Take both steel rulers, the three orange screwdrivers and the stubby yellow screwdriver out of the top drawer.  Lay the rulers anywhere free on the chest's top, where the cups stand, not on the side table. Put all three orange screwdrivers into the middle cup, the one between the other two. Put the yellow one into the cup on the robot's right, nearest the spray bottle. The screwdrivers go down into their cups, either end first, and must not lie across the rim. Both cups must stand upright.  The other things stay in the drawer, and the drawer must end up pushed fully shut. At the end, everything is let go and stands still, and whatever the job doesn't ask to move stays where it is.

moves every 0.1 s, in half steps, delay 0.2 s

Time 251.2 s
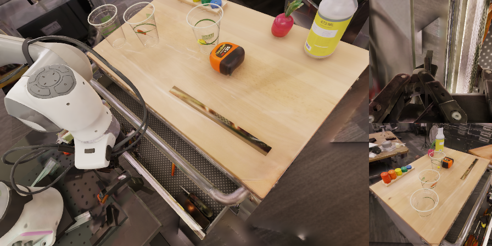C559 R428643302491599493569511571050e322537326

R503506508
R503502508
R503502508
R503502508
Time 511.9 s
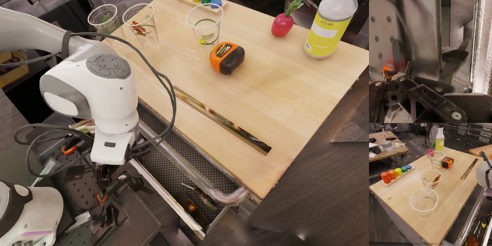C559 R427641291468590471568543559087e345525338

R497510488498512500500
R497510488498510500500
R497510488498510500500
R497510488498510500500
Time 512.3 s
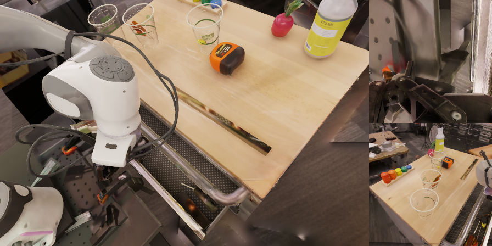C559 R427641291466590473569543557087e347525339

R497510488498510500500
R497510488498508500500
R497510488498508500500
R497510488498508500500
R497510488498508500500
R497510488498508500500
R499510492500508498500
R500510496502506496500
R502512500504504496500
R502512502504504494500
R504512506505502492500
R505512510507500490500
R505510510505500490500
R505510510505500492500
R505508510506500494500
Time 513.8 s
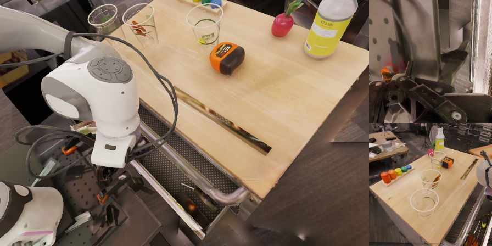C559 R427641291467591473570542558087e347525339

R505508510506502494500
R505508510506502494500
R505508510506502494500
R505508510506502496500
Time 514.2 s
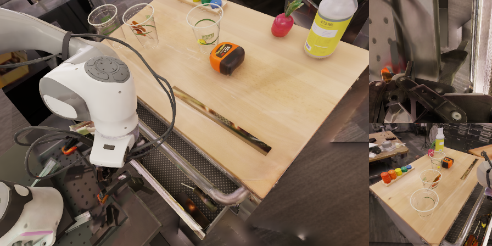C559 R427642291469591473570541558087e345525338

R505506510
R505504510
R505502508
R505500508
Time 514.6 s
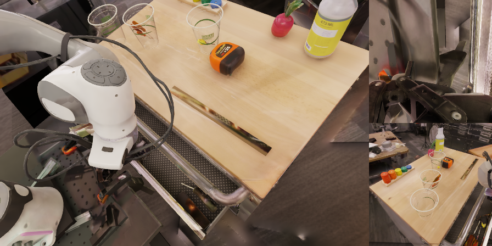C559 R427643291470592475572539558087e345525338

R502500506
R502500504
R502500502
hold
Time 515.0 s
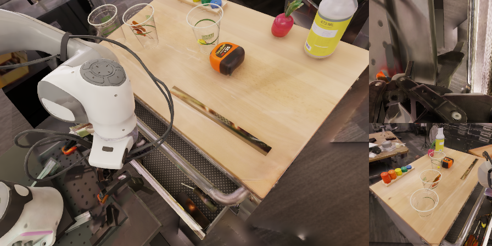C559 R428643292470592476572538558087e345525338

R504500502
R504500500
R504500500
R504500502
hold
R502498504
hold
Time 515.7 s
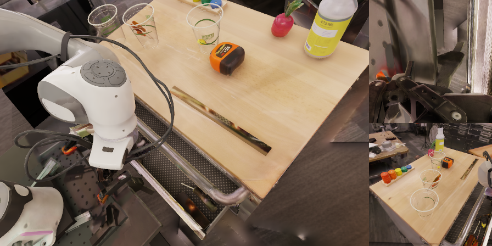C559 R428643292470592476572538558087e345524338

hold
hold
R492498507498498500500
R485498511498496500500
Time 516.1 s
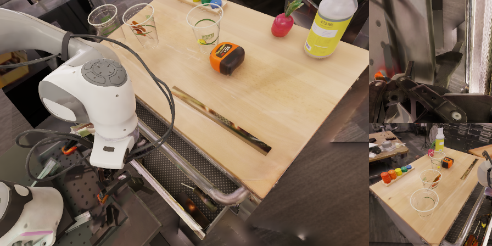C559 R428643293470593476572538558087e345524338

R477498518498494500500
R471498522498492500500
R468498526498492500500
R466498528498492498500
R466498528498494498500
R466498528498494498500
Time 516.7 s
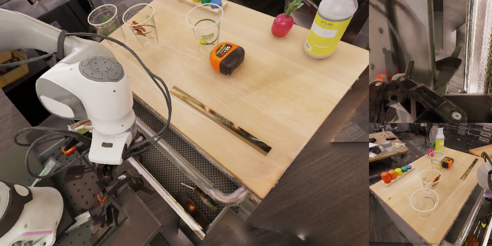C559 R426643295471592476569538561087e343523337

R468500526
R469500524498496496500
R475500520
R477500518
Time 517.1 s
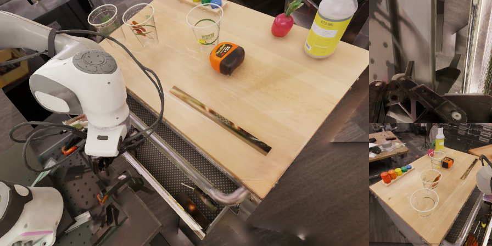C559 R422643298471592474566539564087e338522334

R479500515498500496500
R479500515
R483500513498500496500
R483500511496500496500
